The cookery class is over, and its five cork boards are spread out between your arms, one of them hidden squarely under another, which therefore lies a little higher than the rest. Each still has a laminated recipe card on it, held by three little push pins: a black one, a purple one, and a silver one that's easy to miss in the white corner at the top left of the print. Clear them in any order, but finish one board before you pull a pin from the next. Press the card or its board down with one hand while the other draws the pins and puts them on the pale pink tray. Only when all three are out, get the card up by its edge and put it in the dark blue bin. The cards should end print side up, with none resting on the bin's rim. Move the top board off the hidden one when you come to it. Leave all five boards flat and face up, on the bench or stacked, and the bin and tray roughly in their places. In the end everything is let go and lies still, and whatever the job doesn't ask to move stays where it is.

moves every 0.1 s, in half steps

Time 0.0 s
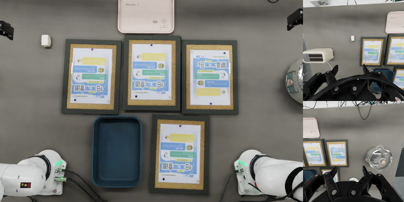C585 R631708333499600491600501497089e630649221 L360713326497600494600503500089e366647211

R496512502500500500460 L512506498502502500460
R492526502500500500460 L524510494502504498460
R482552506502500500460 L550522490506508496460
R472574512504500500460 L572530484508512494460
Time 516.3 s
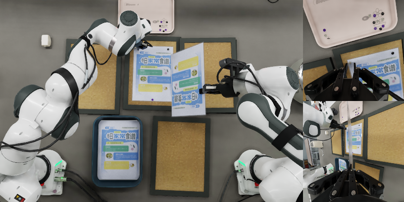C585 R548743281443582500582557499002e641648183 L478810348502600500597498475026e412698258

L484482508
L486486502
L492488498
L496492494
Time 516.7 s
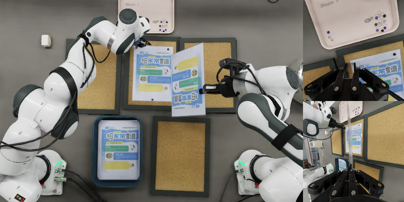C585 R549743281443582500582557499002e641648184 L476808350500600500597500475026e411698258

L500494492
L502496492
L502498492
L500500492
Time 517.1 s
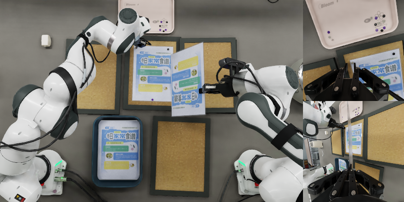C585 R548743282443582500582557499002e641647184 L476808350500600500597500475026e411697258

L500500494
L498500494
L496500496
L496500496
L496500496
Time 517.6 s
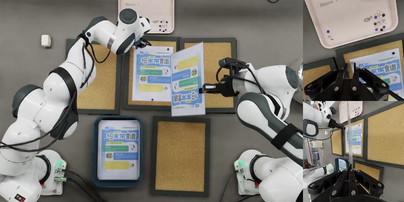C585 R548743282443582500582557499002e641647184 L476808349500600500597500474026e411697258

hold
hold
hold
L502502504
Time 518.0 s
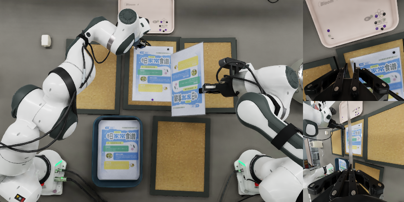C585 R548743282443582500582557499002e640647184 L475807349500600499597500475026e411696258

L502502504
L504502504
R498502498e502500500 L504502504
R488504496500500498499e500498506 L504502504
R472508492498502494499e496496516 L504502504
R450512488498504490499e490494530 L502502504
R424516484498506486499e484492542
R400518477500508484499e474490554
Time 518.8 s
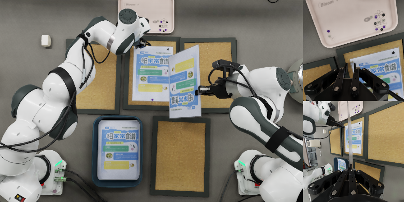C585 R543744279447585499585553499002e639647187 L476807349500600500597500475026e411696258

R380520469500508484499e464490562
R362522459502510486499e454492564
R346520445504510488499e444492564
R334520429506510492499e434496560
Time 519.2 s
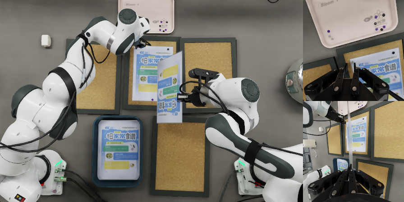C585 R524747272454589502589546498002e634646195 L476807349500600500597500475026e411696258

R322516409506508496499e424498554
R317514389506506500499e418502544
R317512367506506506499e414506534
R321510349504504510499e412508524
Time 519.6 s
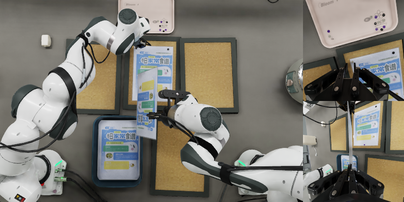C585 R497749253455589506589545498002e623646201 L476807349500600500597500475026e411696258

R329510331502502514499e412512512
R345510321498500516499e416514502
R363508317496498516499e420516496
R383506321494498516499e430516490
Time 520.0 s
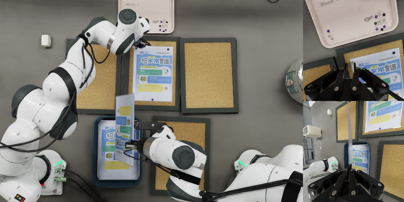C585 R475752225450586504586550501002e611648201 L476808349500600500597500475026e411696258

R403504335494498516499e438516486
R423500356492498514499e450514484
R443498384494500512499e460512482
R460496426496502510499e474508486
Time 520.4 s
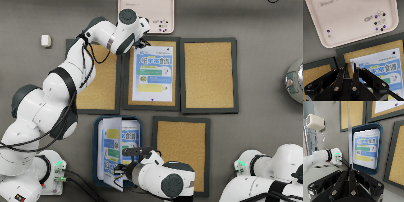C585 R465753202445584500584555502002e604650199 L476808349500600500597500475026e411696258

R474492466498504508499e486504492
R484492492498504506499
R490490504498504506499
R492490504498504506499
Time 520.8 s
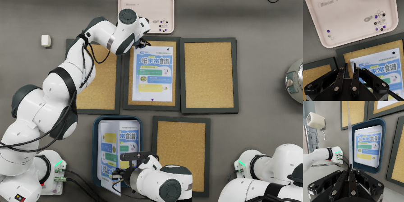C585 R463754199445583500583555502002e602650198 L476808349500600500597500475026e411696258

R492490502498504506499
R494492500498504504499
R496494500
R498496496
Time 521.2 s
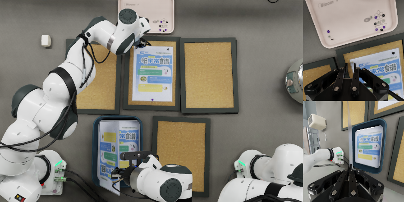C585 R462753200443582500582557501002e602650198 L476807349500600500597500475026e411697258

R498498496
R500498496
hold
hold
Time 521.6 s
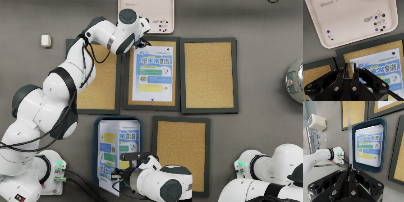C585 R462752199443582500582557500002e602650198 L476808350500600500597500475026e411697258

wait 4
R500512500
R498524500
R496544500
R494564500
R492576500
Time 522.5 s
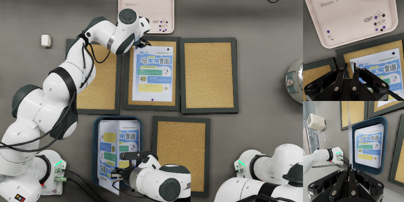C585 R462757199443582500582557500002e599651198 L476808350500600500597500475026e411697258

R494582500
R492576500
R492566500
R490548498
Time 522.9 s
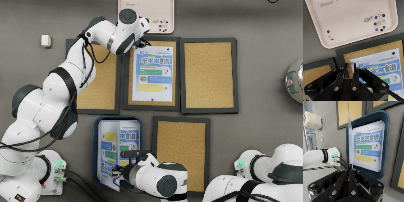C585 R461768200443582500582557500002e592654198 L476808350500600500597500475026e411697258

R488532498
R484520498
R480516498
R480514498
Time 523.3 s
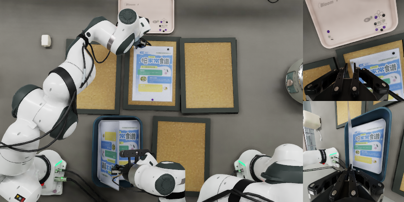C585 R459772200443582501582557500002e588656198 L476808349500600500597500475026e411697258

R482514498
R486510498
R490506498
R494502498500498502539
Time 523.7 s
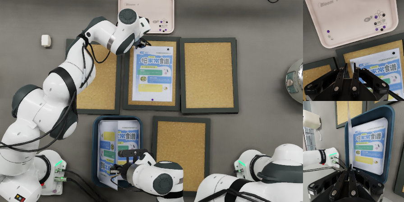C585 R458773200443582501582557500002e587658198 L476808349500600500597500475026e411697258

R496502498498498502539
R496502498498498502538
R498504498500498500524
R500504502500500500510
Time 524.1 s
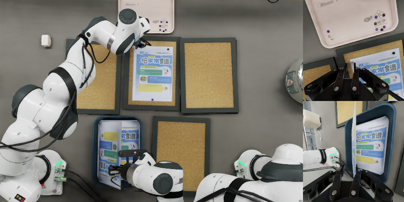C585 R457774199443582500582557500041e586658198 L476808349500600500597500475026e411697258

hold
hold
hold
hold
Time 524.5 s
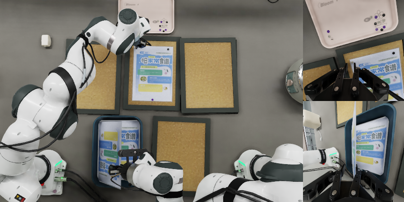C585 R457774200443582500582557500040e586658198 L476808349500600500597500475026e411697258

hold
hold
hold
R504508500
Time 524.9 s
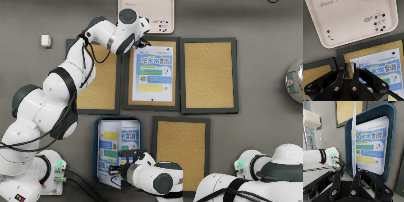C585 R457774199443582500582557500040e586658198 L476808349500600500597500475026e411697258

R510516502
R524528502
R536538502
R550550502
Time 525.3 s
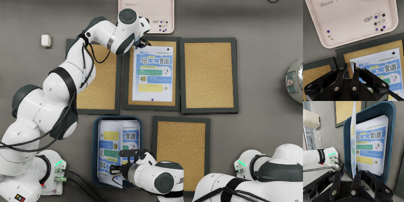C585 R459777199442582500582558500040e585659198 L476808349500600500597500475026e411697258

R558556502
R558558502
R556560500
R552560500
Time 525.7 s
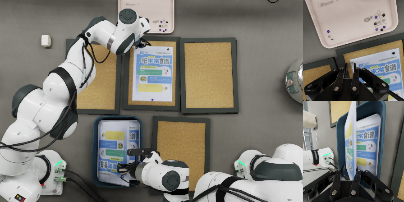C585 R465786199442582500582558500040e582660198 L476808349500600500597500475026e411697258

R548560500
R542556498
R536550498
R532538498
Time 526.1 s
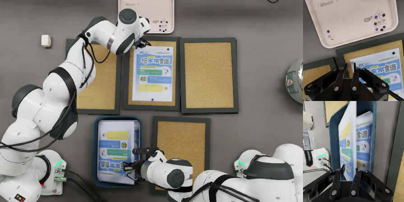C585 R470794200443582501582557500040e579663198 L476808349500600500597500475026e411697258

R530528498
R530512496
R530500496
R534488496
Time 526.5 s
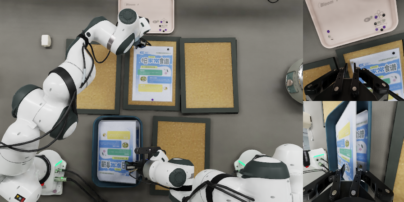C585 R472797200442582501582558500040e577664198 L476808349500600500597500475026e411697258

R536478496
R542468496
R546458494
R548452494
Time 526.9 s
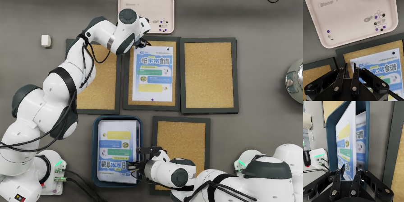C585 R473796200442581501581558500040e579663198 L476808349500600500597500475026e411697258

R548452494
R554448494
R562444496
R560448496
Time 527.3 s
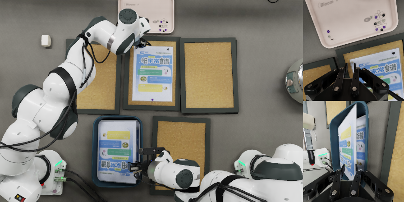C585 R476790200441580501580559500040e584659198 L476808349500600500597500475026e411697258

R558452496498498494500
R550464496498498494500
R542476494498498494500
R538486494500498494500
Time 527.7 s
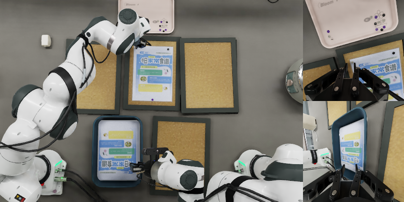C585 R479786200441581501581559499040e589656199 L476808349500600500597500475026e411697258

R534492494500498494500
R532494494500498494500
R530492494
R526490496
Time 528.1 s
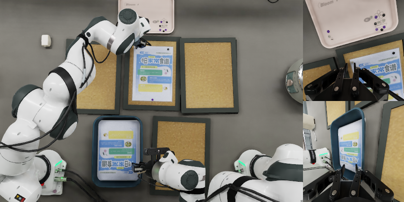C585 R481786200442582501582558500040e590655199 L476808349500600500597500475026e411697258

R518488496
R510490496
R504496498
hold
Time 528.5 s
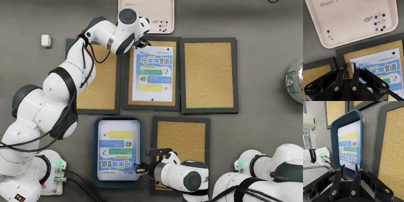C585 R484784199443582500582557500040e594654198 L476808349500600500597500475026e411697258

R496506502
R494506502
R494506502
R494506502
R494506500
R494506500
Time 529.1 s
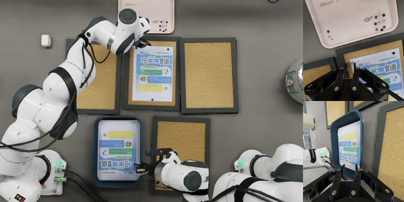C585 R484784199443582500582557500040e594654199 L476808349500600500597500475026e411697258

R494506500
R494506500
R494504500
R492502498
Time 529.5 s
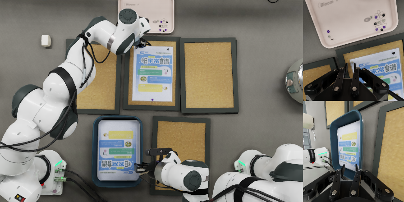C585 R484785200443582500582557501040e593654199 L476808349500600500597500475026e411697258

R492500498
R492498498
R494498498
hold
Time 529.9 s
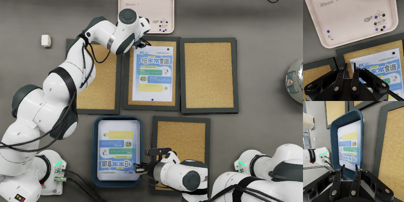C585 R483785200443582500582557501040e593654199 L476808349500600500597500475026e411697258

hold
hold
hold
R504502512500500500460 L500490498
R508504524500500498460 L500478498
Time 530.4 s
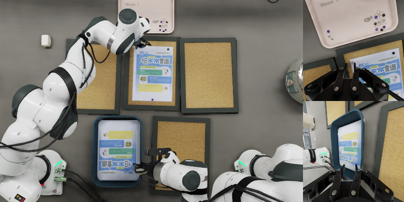C585 R483785200443582500582557501031e593654199 L476807349500600500597500475026e411696258

R514506554502500496461 L500466500500496500500
R518510580502502492478 L502456500500492500500
R522510586502502490495 L502456500500490500500
R526512592504502488500 L504472500500484500500
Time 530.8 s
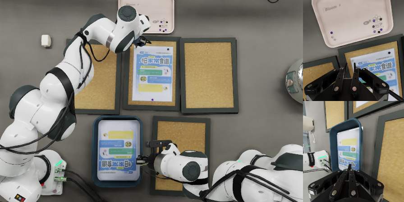C585 R484786210445583501583555501001e593654205 L476801350500600500597500477026e410694257

R524510592504502488500 L506490500500478500500
R523510594504502488500 L508506500500472500500
R518508570502502490500 L510512500500478500500
R518508572504502488500 L512520500500480500500
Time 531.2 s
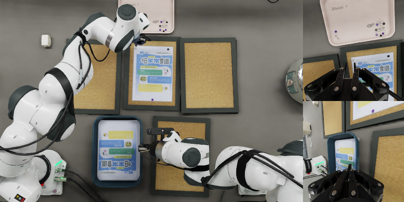C585 R487787223448585503585552501001e596654212 L475800350500600500599500486026e410693257

R518512576504500488500 L514528502500480500500
R518512584504500486500 L514536502500480498500
R516510570504498490500 L514534504500484498500
R516512578506496488500 L514536506500488498500
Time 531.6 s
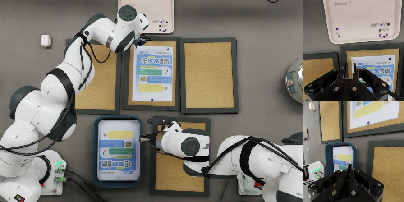C585 R489788234451587505587549499001e597655218 L475802349499600499600501494026e411694257

R518514580506496488500 L516534510502492498500
R520516588506496486500 L518534510502492498500
R516512572504496488500 L520530512504494498500
R518514576504494488500 L520524512504494496500
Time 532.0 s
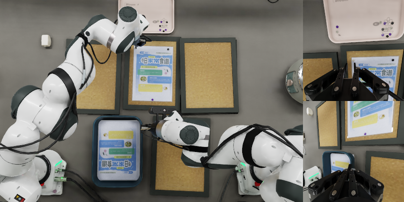C585 R492789246455589507589545499001e599656223 L475805348498600498600502495026e411696257

R518514578504494488500 L520520512504496496500
R522516588506494486500 L520516514504496496500
R518512570504496488500 L518516514504496496500
R518514572504496488500 L518516514504496496500
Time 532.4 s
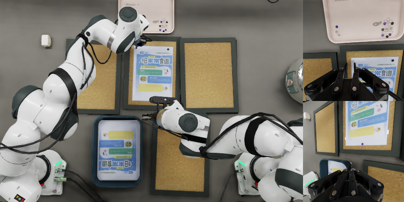C585 R494791258459591509591542499001e600657228 L475805349499600498600501496026e412696257

R518514576504494488500 L516516512
R522514586506494486500 L512512508
R518512572504494488500 L508506504
R520514576504496488500
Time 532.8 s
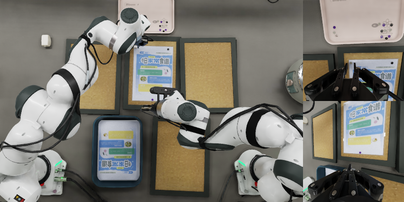C585 R496792268462592510592538500001e601658231 L477808350500600499600500497026e413699258

R522516580504496486500 L498496502
R524518592506494486500 L496494500
R520514576504494486500 L496496498
R520516580504494486500 L496498496
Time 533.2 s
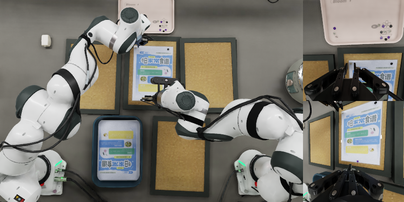C585 R498793280466593512594534500001e601661236 L478807351500600500600500497026e413699258

R522516584504494486500 L498498496
R523518594506496486500 L498498496
R522514576504496488500 L496498496
R522518578504496488500 L498498496
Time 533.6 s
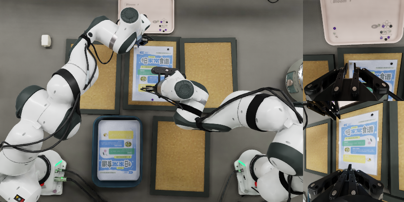C585 R501795292470594514595531500001e600663240 L478807351500600500600500497026e413699258

R522518580504494486500 L496498496
R524518592504494484500 L496498496
R520516576504494486500 L496498496
R520520580504494486500 L496498496
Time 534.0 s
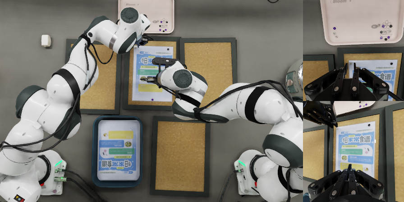C585 R503796304474595516596526500001e600667244 L478807351500600500600500497026e413699258

R520526578504494486500 L496498496
R520528578504496486500 L496498496
R518526568504496488500 L496498496
R512530550502494488500 L498498496
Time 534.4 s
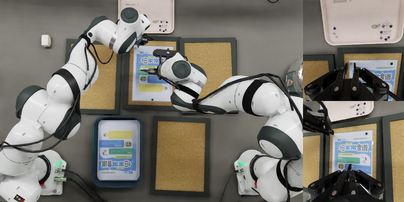C585 R505800314477596517597523500001e598671248 L477807351500600500600500497026e413699258

R510534534502494490500 L498498494
R508534524502494490500 L498498494
R508530518502494490500 L498498494
R506524516502494492500 L498498496
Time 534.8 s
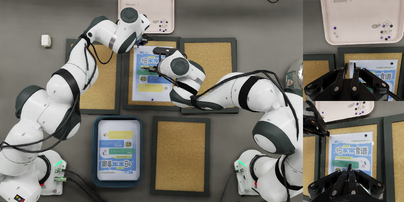C585 R506805317479596517598521500001e597674251 L477807350500600500600500498026e413699258

R506518512502494492500
R506518512502494492500
R506518510504494494500
R506518508504494494500
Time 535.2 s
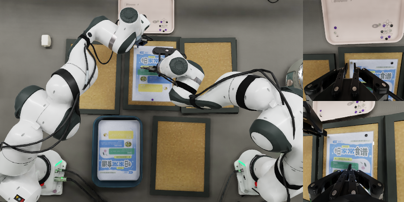C585 R506808318480596517598520501001e596676252 L477807350500600500600500498026e413698258

R506514508502496494500
R504508508502496496500
R502502508502496496500
R504500508504496496500
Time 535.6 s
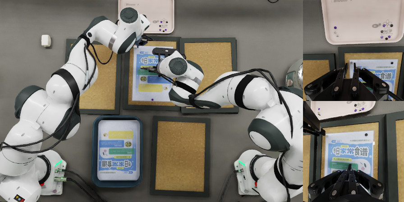C585 R506809318480597517598520501001e595677253 L477807350500600500600500498026e413698258

R504500508504496496500
R504500506504496496500
R504498504
R502498502
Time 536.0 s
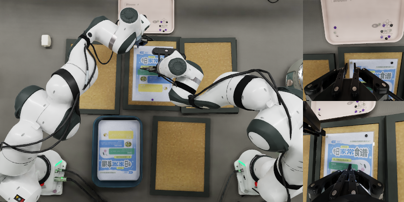C585 R506809319481597518598519502001e594677252 L477807350500600500600500497026e413698258

hold
R504498502
R504498502
R504498500
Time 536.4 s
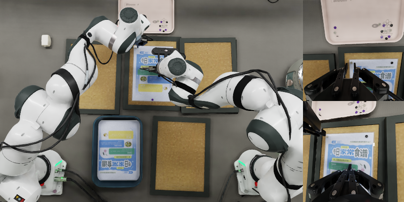C585 R506809319481596518598518503001e594677252 L477807350500600499600500497026e413698258

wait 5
L502504500
R502500498 L502506502
R502502498 L502510502
R502502498 L502514502
R502504498 L502518502
R502504498 L502524502
R502506498 L502526502
R502508496 L502528504
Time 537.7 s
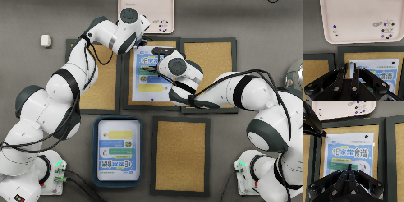C585 R506809319481596518598518503001e594677252 L477808349500600499600500497026e413699258

R502510496 L504524506
R502512496 L506522508
R502514496 L506518510
R502516496 L508514510
